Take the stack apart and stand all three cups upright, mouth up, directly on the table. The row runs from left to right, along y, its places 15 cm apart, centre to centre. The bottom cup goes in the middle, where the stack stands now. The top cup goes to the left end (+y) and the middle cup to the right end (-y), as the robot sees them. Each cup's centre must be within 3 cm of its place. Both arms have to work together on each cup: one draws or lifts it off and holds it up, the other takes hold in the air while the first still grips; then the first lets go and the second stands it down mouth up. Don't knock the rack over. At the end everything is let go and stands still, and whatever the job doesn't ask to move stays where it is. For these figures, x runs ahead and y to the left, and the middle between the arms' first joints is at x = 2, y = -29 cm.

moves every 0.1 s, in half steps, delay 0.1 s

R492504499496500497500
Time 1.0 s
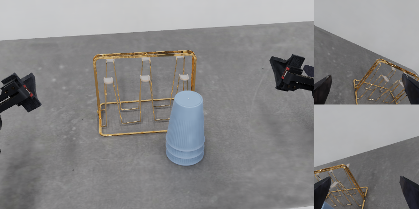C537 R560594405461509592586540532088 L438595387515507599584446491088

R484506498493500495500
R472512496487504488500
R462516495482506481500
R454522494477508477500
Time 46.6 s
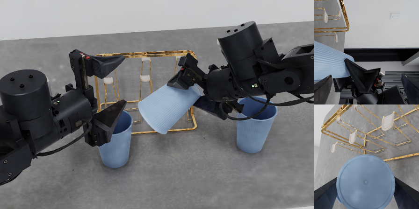C537 R509609405432550553563577508065 L485592389565500576500400500086

R484450500495500552490
R484450500495498552490
R484448498495498552490
R486446498495498552490
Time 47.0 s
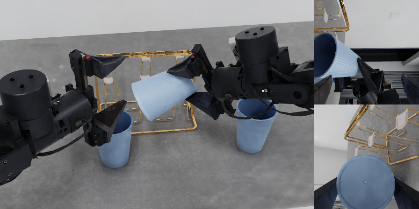C537 R507603405421531552539592504065 L485592389565500576500400500086

R486446498495500552490
R488448498495500548490
R490452499496498546490
R492458497499498536490
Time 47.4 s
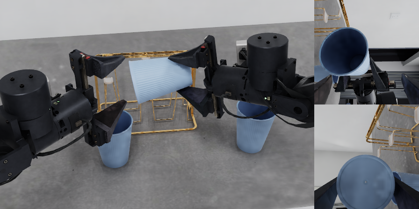C537 R505597405415511552512599499065 L485592389565500576500400500086

R495466495500498526490
R496476497502498514490
R496484497501498508490
R498488498
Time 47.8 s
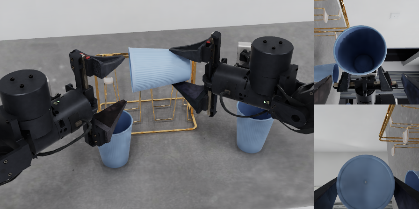C537 R505594405415503552503600498065 L485592389565500576500400500086

R498490498
R498490498
R499490496
R499492496
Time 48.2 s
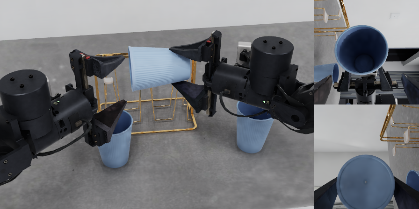C537 R505593405415502552502600498065 L485592389565500576500400500086

R498494498
hold
hold
hold
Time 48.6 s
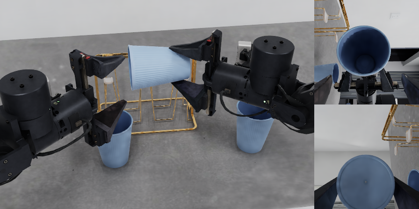C537 R505593405414501552501600499065 L485592389565500576500400500086

hold
L515504520
L531508539
L536500545
L533484539505502495500
L528482534505502495500
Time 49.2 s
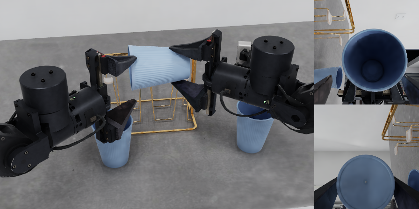C537 R505593405414501552501600499065 L491594396565502576502400502086

L517488521
L514490516
L514492516
L514492516
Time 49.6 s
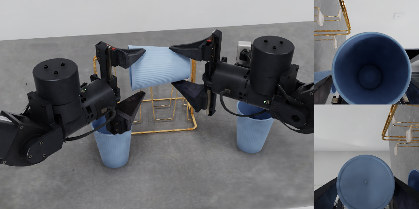C537 R505593405414501552501600499065 L494594400565502576501400501086

L512492514
L512492514
L512494514
L510494514
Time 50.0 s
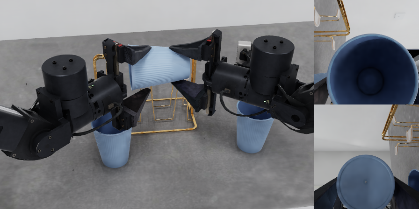C537 R505593405414501552501600499065 L496594402565502576501400501086

L509492511
L505492507
L504494503
L502494502
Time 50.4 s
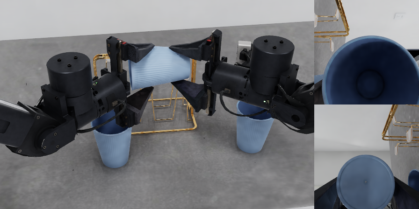C537 R505593405414501552501600499065 L497594403565502576501400501086

L502494502
L502496502
L502496500
L502496500
hold
L500498500500500500460
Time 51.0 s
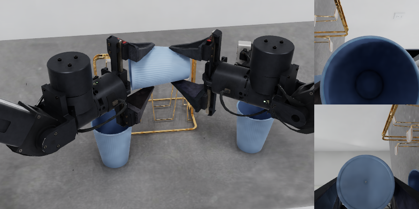C537 R505593405414501552501600499065 L497593404565501576501400501086

L500500500500500500460
L500502500500500500460
L500502500500500500460
L500502500500500500460
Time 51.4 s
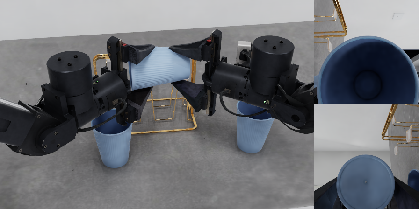C537 R505593405414502552501600499065 L497593404565500576500400500075

hold
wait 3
R500500498500500500524
R503500496500500500524
R518500488500500500519
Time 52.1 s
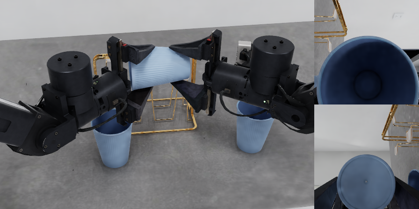C537 R505592405414500552500600499083 L497594404565501576501400500075

R533506482
R554516477 L502500500499500504490
R566518475497500494500 L504506501499498508490
R570520473495500493500 L506506503498498512490
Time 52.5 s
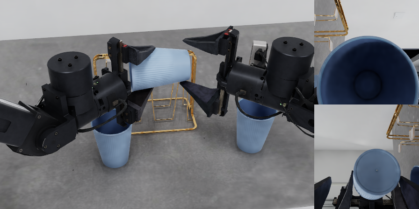C537 R514590400414498552498600501086 L498594403565502576502400501075

R571522484495500493500 L510510503498498518490
R574526494493500493500 L514512504499500522490
R573526498493498493500 L516514504498500526490
R549522495493496495500 L512512504499500520490
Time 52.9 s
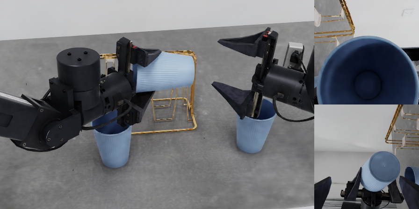C537 R529589399415497553498600503086 L500597404565512575514401503075

R549522495492496497500 L514514504497498520490
R563518499494498497500 L516516504497498524490
R573516498494498497500 L518518504498500530490
R543514494494494499500 L510512503499500522490
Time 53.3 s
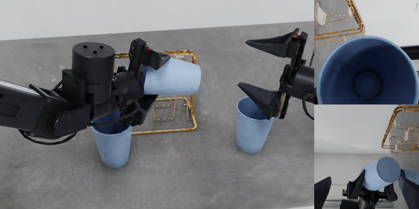C537 R541590400416498554499600502086 L503599404562522575528404505075

R529512492494494499500 L513518506498498528490
R537508497 L521522507495498536490
R526508500 L525530506494498544490
R506506497 L524534505493498548490
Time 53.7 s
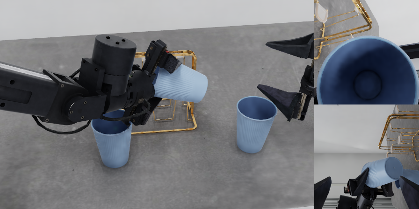C537 R547591399415499552500600500086 L508603405557537574547412508075

R500506498 L521536507495498548490
R502508500 L519534507495500548490
R502508500 L519534507493500548490
R502506502 L518534504493498548490
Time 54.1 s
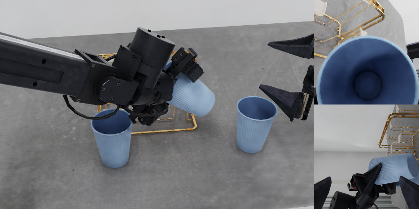C537 R547591399414499551500600500086 L513610406544555571570429511074

R502506502 L508538503495498550490
R502504500 L500542502495498550490
R500504500 L494546503495498550490
L490546501495498548490
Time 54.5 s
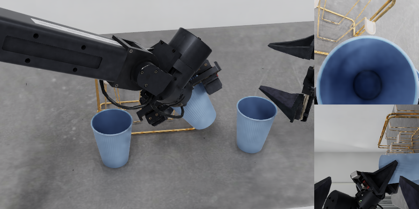C537 R547591399414500552499600499086 L515617406526568569587453513074

L488546500495498550490
L488544500495498550490
L488544500495498548490
L486542500496498544490
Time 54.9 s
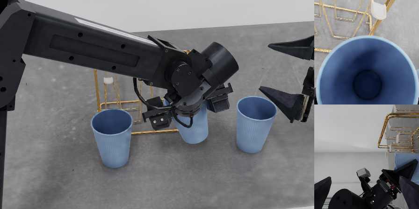C537 R547591399414500552499600499086 L515626406506576565597480514074

L486528502498498532490
L488520502499498522490
L492516503502498516490
L494518501502498514490
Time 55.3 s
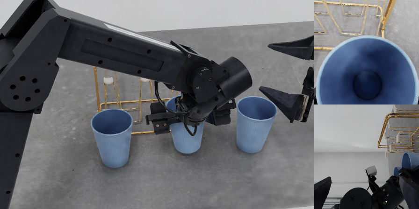C537 R547592399415500552499600499086 L514631406495577563599495514074

L494516501502498512490
L494512503503498510490
L492512503503498508490
L494514503503498506490
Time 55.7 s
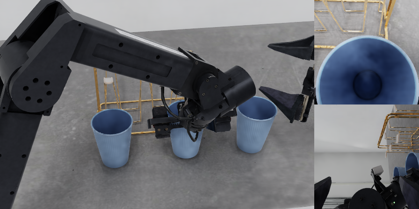C537 R547592399415500552499600499086 L514634406492577563599499514074

L494512503503498506490
L494508503501498506490
L492506501
L492506499
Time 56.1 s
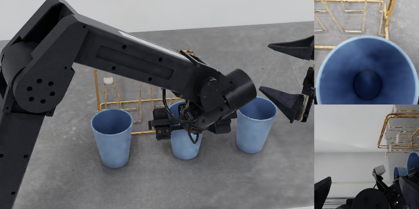C537 R547592399415500552499600499086 L514635406491577564599500514074

L492506499
L492506499
L492506499
L494504499
L496504499
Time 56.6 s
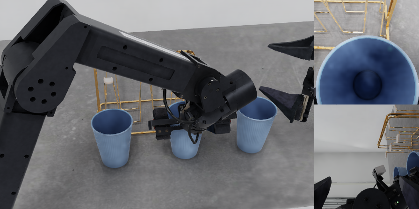C537 R547592399415500552499600499086 L514635407490576564599500515074

L496504497
L498504498
hold
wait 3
L498502498500502500514
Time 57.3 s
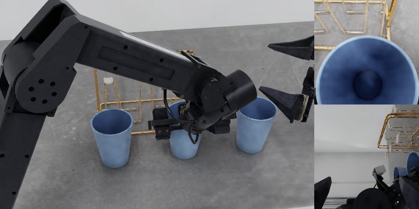C537 R547592399415500552499600499086 L514635407490576564599501515074

L498500498500502500514
L501490490500500500512
L510468489
L515442468505500497500
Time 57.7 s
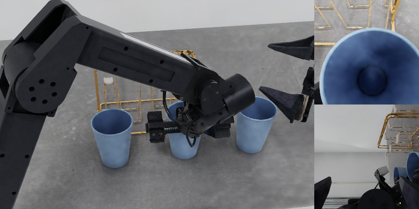C537 R547592399415500552499600499086 L513636404488578562599504515087

L514422454506500497500
L514410445507500495500
L510410445506498497500
L505430460506498497500
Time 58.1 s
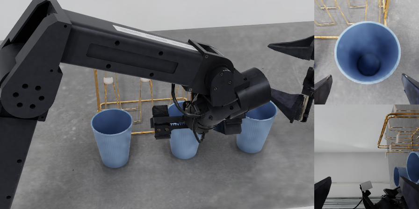C537 R547592399415500552499600499086 L516623394489578562599503514087

L504448474506498497500
L499470492506498497500
L502478500506498497500
L503484505506498497500
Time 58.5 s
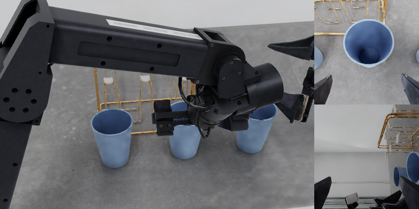C537 R547592399415500552499600499086 L516618390489578562599503514087

L503484506506500497500
L505486507506500497500
L505486507506500497500
L503488505
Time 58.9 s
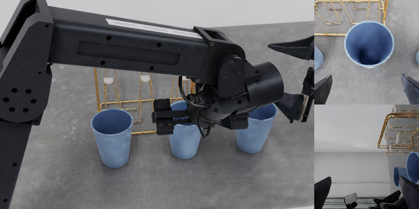C537 R547592399415500552499600499086 L516617390488577563599503515087

L504492501
L502494500
hold
hold
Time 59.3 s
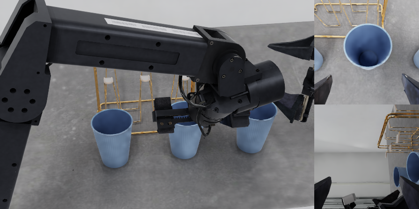C537 R547592399415500552499600499086 L516616391489576564599502515087

hold
hold
hold
hold
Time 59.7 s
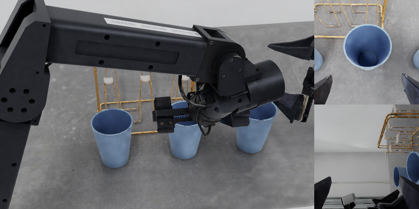C537 R547592399415500552499600499086 L516616391489576564599502515087

hold
hold
hold
hold
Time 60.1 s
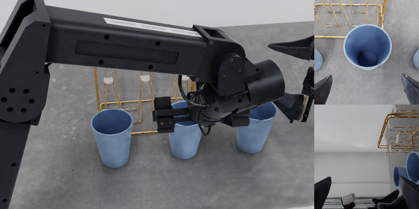C537 R547592399415500552499600499086 L516616391489576564599502515087

hold
hold
hold
hold
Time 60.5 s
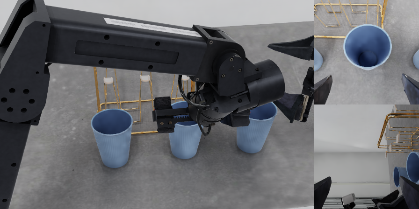C537 R547592399415500552499600499086 L516616391489576564599502515087

done
